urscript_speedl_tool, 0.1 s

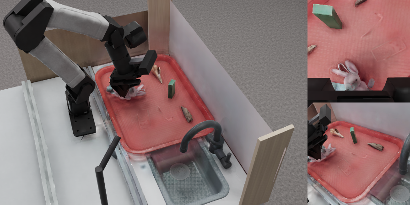R -99 872 917, 31 94 -10, -29 0 -96, 32. Camera 904, 0 71 70, 100 0 0

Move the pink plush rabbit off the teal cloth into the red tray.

speedl(in_tool([0.039, -0.012, -0.081, 0.06, 0.04, 0.01]), a=5)
rq_move(255)
